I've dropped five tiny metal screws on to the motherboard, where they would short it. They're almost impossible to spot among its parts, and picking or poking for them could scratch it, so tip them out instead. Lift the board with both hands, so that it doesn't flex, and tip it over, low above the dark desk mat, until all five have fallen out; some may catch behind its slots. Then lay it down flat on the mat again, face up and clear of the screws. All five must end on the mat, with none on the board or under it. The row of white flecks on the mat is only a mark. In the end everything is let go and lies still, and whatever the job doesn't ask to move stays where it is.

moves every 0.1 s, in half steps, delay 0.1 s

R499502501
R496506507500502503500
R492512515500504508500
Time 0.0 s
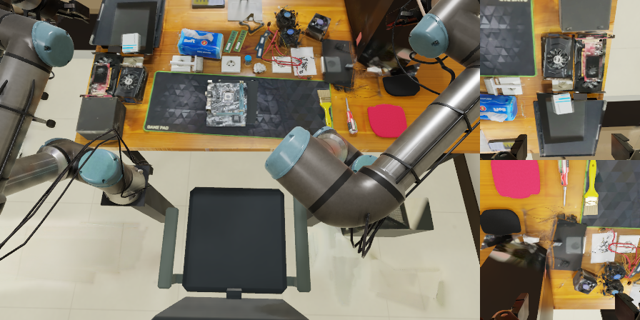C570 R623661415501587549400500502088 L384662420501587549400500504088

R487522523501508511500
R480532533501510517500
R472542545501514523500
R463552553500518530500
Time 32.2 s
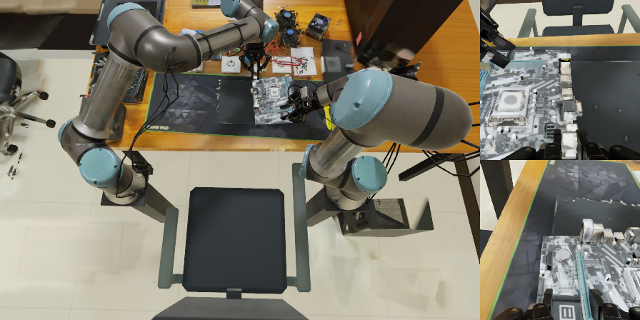C570 R548757398431572504498491600041 L522755437505574433400505498019

R502510489489506506490 L511518494489504506490
R504510490492504506490 L510514492492504506490
R504508490493504505490 L508512491493504505490
R504508490493504505490 L508510491494502503490
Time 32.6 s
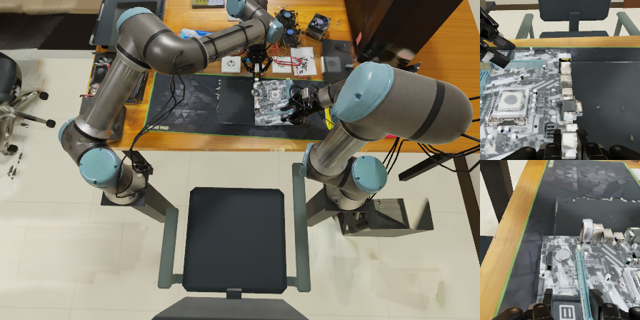C570 R549759397429570503500496600041 L523757437501571429400502500019

R505508488494504503490 L508510491494502503490
R504508490494504503490 L508510491
R504508490494502503490 L508508491494502503490
R504508490494502503490 L505508491
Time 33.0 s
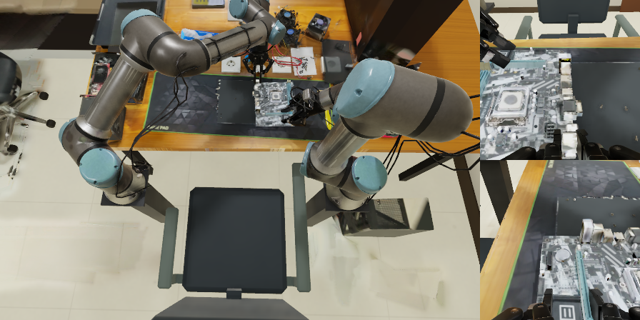C570 R549760396428569502501498600041 L524759436500569428400501501019

R504506490494502503490 L505506491
R502504491 L504504493
R501504493 L503504494
R501506496 L501504496
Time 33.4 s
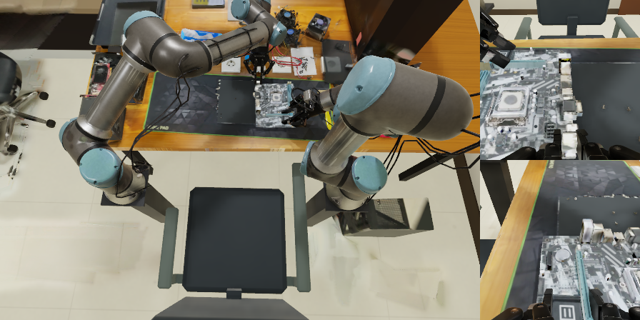C570 R550761395427569502502499600041 L525760435499568427400500502019

R500508497 L501506496
R500508497 L501506499
R500508497 L501506499
R500508497 L500506497
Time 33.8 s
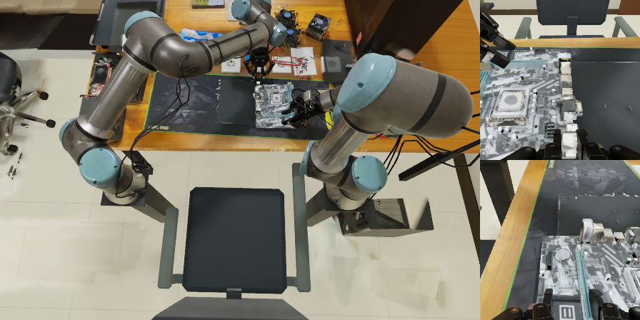C570 R550762395427568501502500600041 L525761435499568427400500502019

R499508499 L500506497
R499508499 L500506497
R499508499 L500506497
R499508499 L499506499
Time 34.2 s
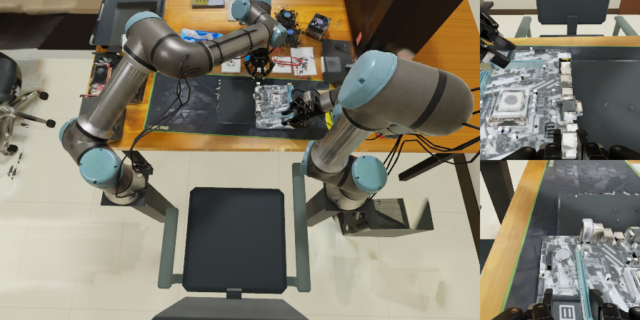C570 R550763395427568501502500600041 L525762435499568427400500502019

R499508499 L499506499
R499506499 L499504499
L500504497
hold
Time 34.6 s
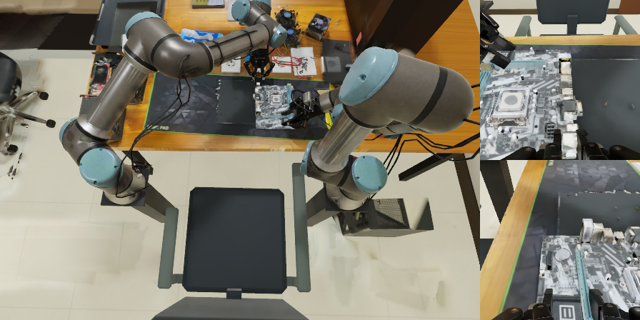C570 R550764395427568501502500600041 L525762435499568427400500502019

hold
hold
hold
R500500500500500500520 L499500499499500501523
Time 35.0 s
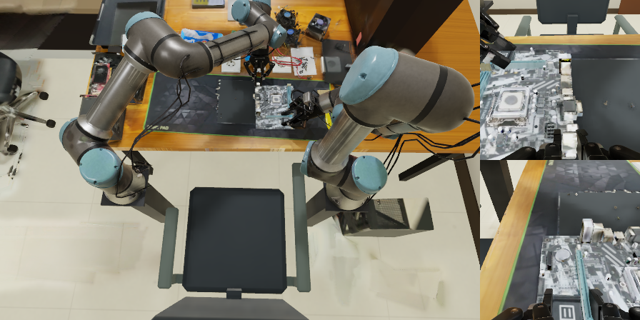C570 R550764395427568501502500600041 L525763435499568427400500502019

R500500500500500500520 L499500499499500501523
R500500500500500500520 L499500499499500501523
R500500500500500500520 L499500499499500501523
R501500499500500500519 L499500499500500500521
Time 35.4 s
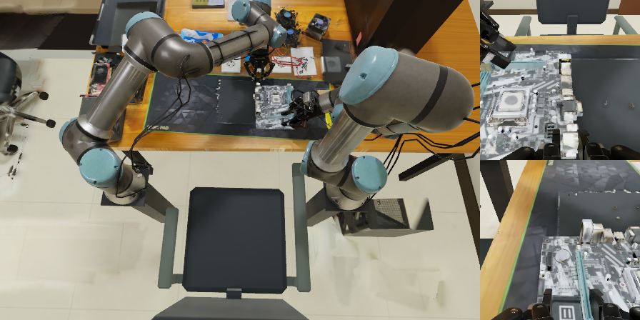C570 R550764395427568501502500600049 L525763435499568427400500502029

L500498500500500500506
hold
hold
hold
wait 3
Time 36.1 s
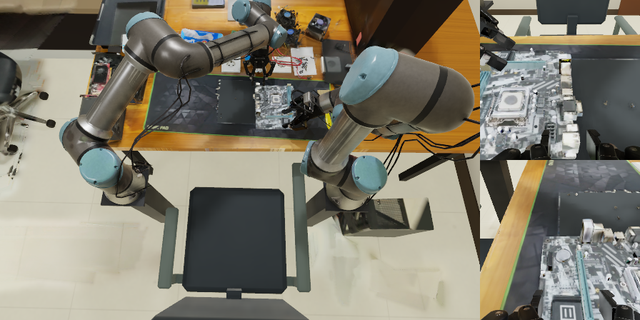C570 R550764394427568501502500600061 L525763435499568427400500502042

hold
R506468500 L500466506
R513436501 L501436514
R528394501 L501392528
R540362501 L502360542
R535384500 L499384540
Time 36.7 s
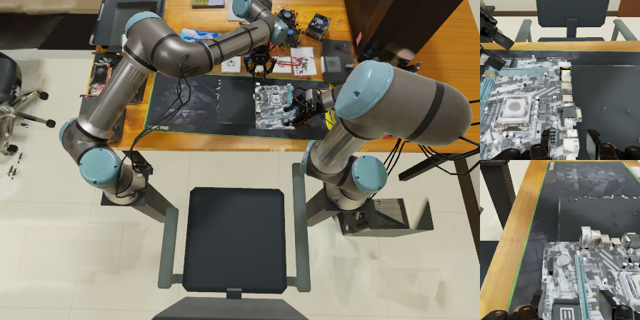C570 R551758394427568501502500600061 L525756436498568427400500502042

R525414499 L499414528
R514448497 L497454519
R507474498 L496480510
R503488500 L497494506
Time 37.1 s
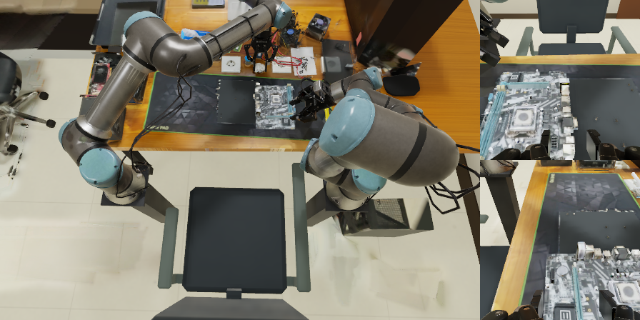C570 R555746394427568501502500600061 L526744440499568427400500502042

R501494501 L497500503
L497504503
L499504501
hold
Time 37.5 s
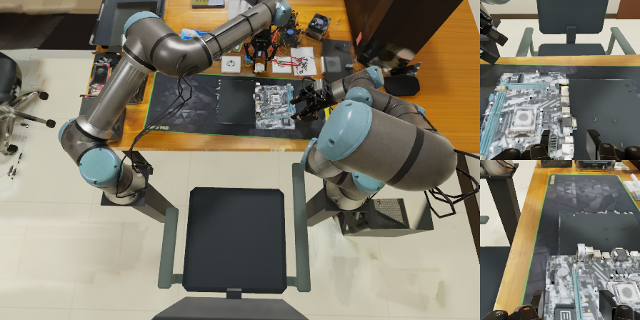C570 R555745394427568501502500600061 L525743440499568427400500502042

hold
hold
hold
hold
hold
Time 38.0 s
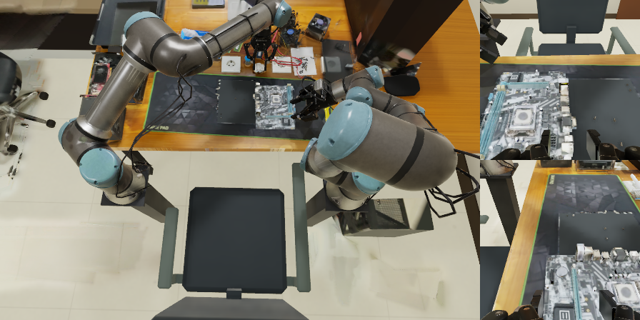C570 R555745394427568502502500600061 L525744440499568427400500502042

hold
hold
hold
hold
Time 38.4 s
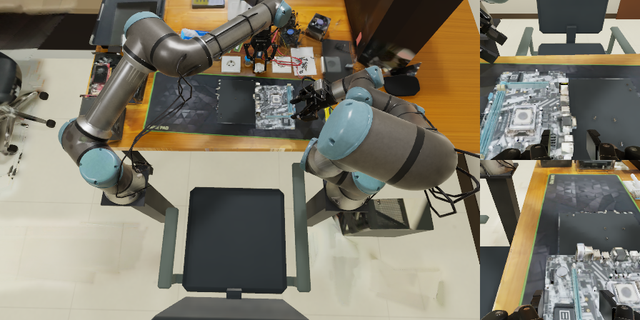C570 R555745394427568501502500600061 L525744440499568427400500502042

hold
hold
hold
hold
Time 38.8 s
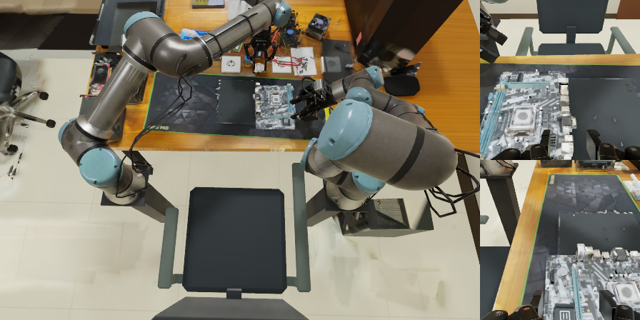C570 R555745394427568501502500600061 L525744440499568427400500502042

hold
hold
hold
hold
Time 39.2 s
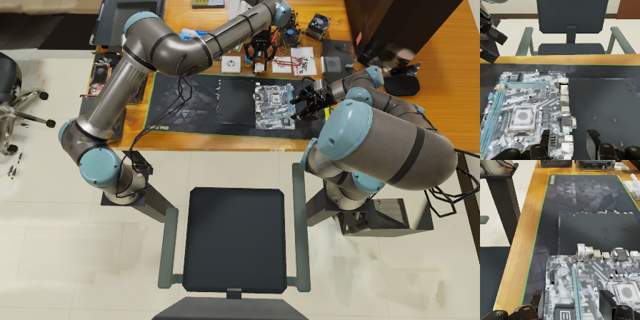C570 R555745394427568501502500600061 L525744440499568427400500502042

done
